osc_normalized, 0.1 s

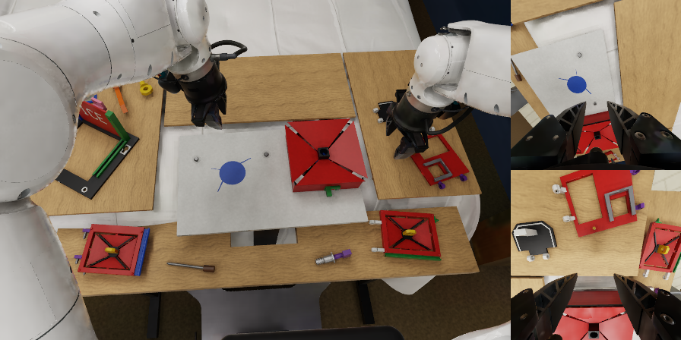R 455 -290 109, 0 -1 -100, -100 -3 0, 58. L 492 87 179, 1 -22 -98, 98 -18 5, 33. Camera 89 34 735, 44 -2 -90, -4 -100 0

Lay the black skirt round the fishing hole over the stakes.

[0.000, 0.000, 0.000, 0.000, 0.000, 0.000, -0.40, 0.020, 0.093, 0.018, 0.030, -0.011, -0.024, 0.19]
